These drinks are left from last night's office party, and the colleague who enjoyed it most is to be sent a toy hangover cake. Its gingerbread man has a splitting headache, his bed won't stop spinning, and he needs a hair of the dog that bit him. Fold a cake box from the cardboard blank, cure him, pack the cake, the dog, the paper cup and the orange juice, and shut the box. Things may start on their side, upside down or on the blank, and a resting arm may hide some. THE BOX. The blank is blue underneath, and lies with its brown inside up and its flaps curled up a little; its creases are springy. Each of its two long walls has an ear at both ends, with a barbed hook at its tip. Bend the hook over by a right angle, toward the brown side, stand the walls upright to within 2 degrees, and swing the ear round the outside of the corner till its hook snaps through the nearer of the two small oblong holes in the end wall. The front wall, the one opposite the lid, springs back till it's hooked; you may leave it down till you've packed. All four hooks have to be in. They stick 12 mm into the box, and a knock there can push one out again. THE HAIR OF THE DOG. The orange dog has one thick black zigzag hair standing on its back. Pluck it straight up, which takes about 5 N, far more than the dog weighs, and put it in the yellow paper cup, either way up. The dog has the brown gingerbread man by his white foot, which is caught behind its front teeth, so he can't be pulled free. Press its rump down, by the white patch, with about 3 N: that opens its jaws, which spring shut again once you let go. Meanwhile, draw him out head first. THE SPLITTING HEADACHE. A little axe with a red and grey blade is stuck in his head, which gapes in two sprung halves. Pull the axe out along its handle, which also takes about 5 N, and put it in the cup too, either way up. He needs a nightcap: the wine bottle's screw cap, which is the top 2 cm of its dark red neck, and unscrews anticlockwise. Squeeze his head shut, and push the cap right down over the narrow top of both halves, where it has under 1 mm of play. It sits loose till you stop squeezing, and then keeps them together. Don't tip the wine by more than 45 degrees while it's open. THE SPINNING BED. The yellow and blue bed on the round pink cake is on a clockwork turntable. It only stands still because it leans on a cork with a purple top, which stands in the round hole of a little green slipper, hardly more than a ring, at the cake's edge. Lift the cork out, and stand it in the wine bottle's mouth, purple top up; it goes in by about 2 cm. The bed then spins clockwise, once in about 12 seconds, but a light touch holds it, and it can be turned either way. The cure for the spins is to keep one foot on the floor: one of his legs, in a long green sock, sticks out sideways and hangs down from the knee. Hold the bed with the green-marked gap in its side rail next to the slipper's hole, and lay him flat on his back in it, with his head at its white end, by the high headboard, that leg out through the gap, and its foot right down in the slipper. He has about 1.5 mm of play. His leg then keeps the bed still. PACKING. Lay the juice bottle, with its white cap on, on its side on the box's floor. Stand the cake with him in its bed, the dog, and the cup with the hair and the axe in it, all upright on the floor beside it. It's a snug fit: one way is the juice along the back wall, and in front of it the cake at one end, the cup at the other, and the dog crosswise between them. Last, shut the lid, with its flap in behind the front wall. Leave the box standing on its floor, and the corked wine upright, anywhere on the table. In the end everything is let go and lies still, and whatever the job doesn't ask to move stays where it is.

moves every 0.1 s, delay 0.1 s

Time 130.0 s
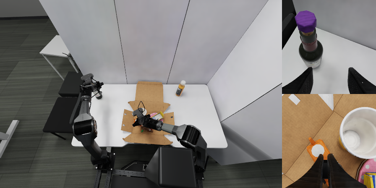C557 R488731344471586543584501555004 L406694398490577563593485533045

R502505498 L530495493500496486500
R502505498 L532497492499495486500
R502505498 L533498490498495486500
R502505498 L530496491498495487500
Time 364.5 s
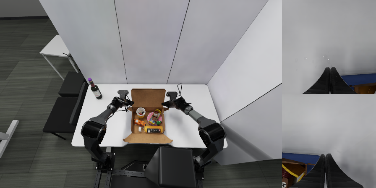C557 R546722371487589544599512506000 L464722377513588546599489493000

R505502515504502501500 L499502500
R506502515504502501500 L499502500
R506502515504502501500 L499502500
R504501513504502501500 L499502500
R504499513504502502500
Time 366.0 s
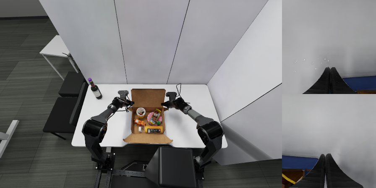C557 R546727373487589544599512506000 L465725378514587547599488494000

R505516500504503501500 L502518485
R506510494503502501500 L501510481
R503504492503502501500 L504505479
R498499492504501502500 L507500479
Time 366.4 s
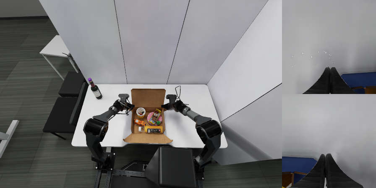C557 R547732371488589545599512503000 L464731374513588546599489493000

R494500491503501501500 L511500480
R491502490 L514501479
R489504490 L515504479
R488506489 L515507478
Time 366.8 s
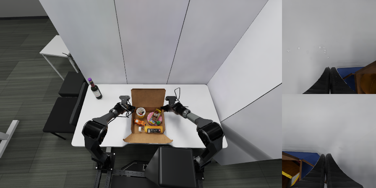C557 R545731367488588547599511504000 L467730370513587548599488493000

R488509487 L514510477
R488512486 L513512475497501500500
R485511490 L515511479497501500500
R482508495 L518507484
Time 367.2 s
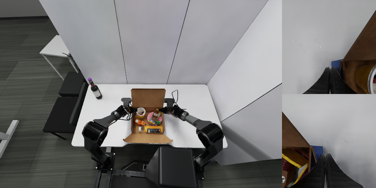C557 R542732363489588547599510503000 L471732366513587547599489494000

R479505500501500503500 L523503490
R474505501501499503500 L527503491
R476504501501498504500 L522503493
R482504503502499504500 L520501495
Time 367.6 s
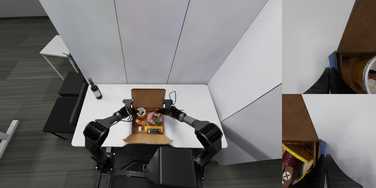C557 R539733361492588546600508501000 L473733364510588546599491496000

R482501505503498505500 L520500496500504498500
R482500506503497505500 L520500496500504498500
R497501508503497505500 L505500498501504498500
R512501510503497505500 L490500499501504497500
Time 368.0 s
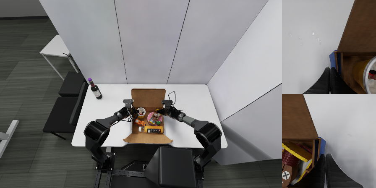C557 R539733361493589545600507501000 L473733363509589545600492497000

R514501510503498506500 L488500499501504497500
R515492498499500504500 L486491488497502499500
R515483486496502502500 L486483477493500501500
R510476474492502500500 L490476464489499503500
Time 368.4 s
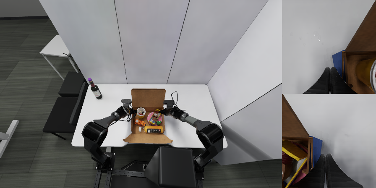C557 R542733360489589544599510504000 L470732363513589545599489494000

R507474467489503498500 L495475455486499504500
R504483478492503499500 L498483466489499504500
R501490492497502500500 L500490480494500502500
R500495504 L500496491
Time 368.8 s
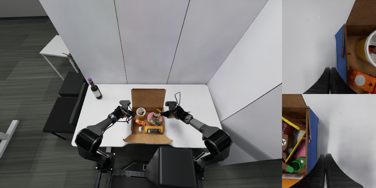C557 R544726349493594534600508501000 L468725353509593535600492496000

R499497508502501502500 L500497495
R499496508503501502500 L500497495
R499497509503501502500 L500498496
R499497509503501503500 L500498495
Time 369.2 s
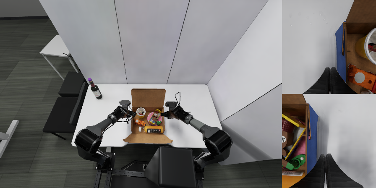C557 R545726349493594533600507501000 L468725352509594534600492496000

R499497509503502503500 L500498495
R499497509503502502500 L500498496
R499497509503502502500 L500498495
R499497509503502502500 L500498495
R500497509503502502500 L500498496
R500497509503502502500 L500498495
R500497509503502502500 L500498495
R500497509503502502500 L500498496
R500497509503502502500 L500498495
R500497509503501502500 L500498495
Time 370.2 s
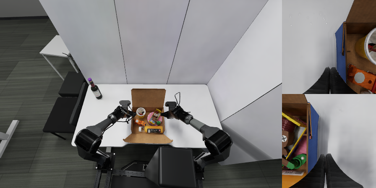C557 R544726349493594533600508501000 L468725352509594534600492496000

R499498507 L500498496
R500499505 L500498496
R501499504 L500498495
R501499504 L500498495
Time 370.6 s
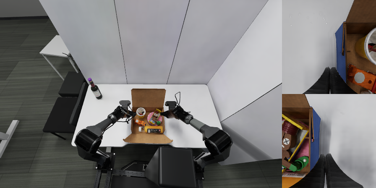C557 R544725350491594534600509501000 L468725352509594534600492496000

R501500504 L500498496
R501500503 L500498496
R501500503 L500498495
R501500503 L500498496
R506503490496501499500 L495501481494500502500
R511505476492501498500 L491503467490500503500
R515508464488501497500 L487506455486500504500
R512509468489500497500 L489507461488501504500
R512511465488500496500 L488508460488501504500
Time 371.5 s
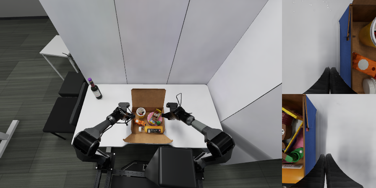C557 R546725345493595530600508500000 L466725347507596528600493498000

R513511461487500496500 L487508458487501504500
R515512454485500496500 L485509452485500505500
R511510464488500497500 L489506462488501504500
R511510464488500497500 L488506461487501504500
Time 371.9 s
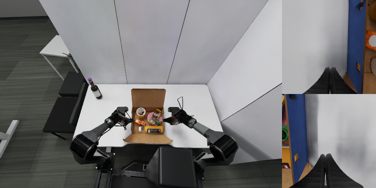C557 R549727333496599517600504498000 L462727334504599515600497498000

R512510461487500496500 L487507458486501504500
R514511454485500495500 L485508452484501505500
R511509463488500496500 L488506461487500505500
R511511463488500497500 L488509462488500504500
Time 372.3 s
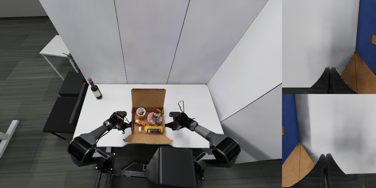C557 R552729322499600505600501497000 L458729324500600502600500499000

R512513461487500497500 L488512461488500504500
R513515457486500496500 L487514457487501504500
R511524461488500497500 L489523463489501504500
R508534468491500498500 L492531470492501503500
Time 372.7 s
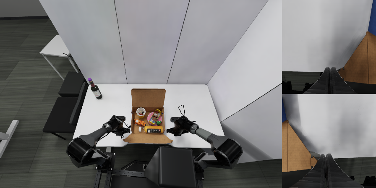C557 R555732312502600493600497497000 L455733314497600491600503499000

R504527480494500499500 L496525481495501502500
R497526488497500500500 L503522488
R492525492 L507520491
R489519493 L510514491
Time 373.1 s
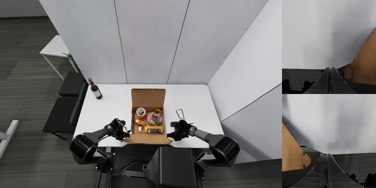C557 R556739306503599489600497498000 L454740309495599487600505497000

R487511495 L512507493
R487504496 L512501494
R486501498 L513499496
R486501498 L512499497
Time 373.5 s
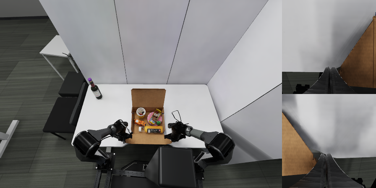C557 R551743306503599489600497499000 L458743308495599487600504496000

R488502496498502499500 L511500496
R493503496497502499500 L506500495
R497503496497502499500 L502500495
R509500498 L489498495
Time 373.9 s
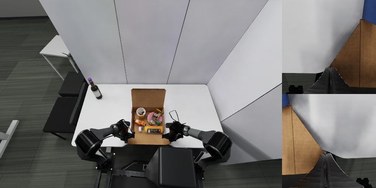C557 R548743306503599489600497499000 L462743309496599488600504496000

R520498499 L478496496
R526498497501499500500 L472496494501501501500
R529499493504497500500 L470496490504504501500
R520502488510494501500 L479500485509507500500
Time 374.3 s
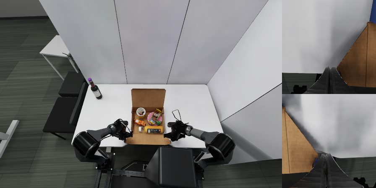C557 R551742306502599489600498497000 L459742310497599489600503499000

R511505488515492502500 L488502485514509499500
R503506487517491503500 L495504485517510497500
R500507487518491504500 L498505485518509497500
R500506487517491504500 L499505486517509497500
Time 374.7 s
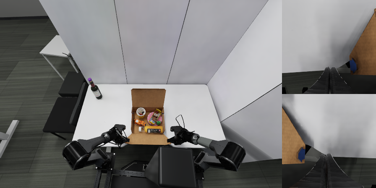C557 R555742302500600505600500507000 L454742305499600504599501489000

R501506489515493503500 L499504488516507497500
R501505491512494503500 L499503491513506497500
R501505492511495502500 L498503492512505498500
R501505492510495502500 L498503492511505498500
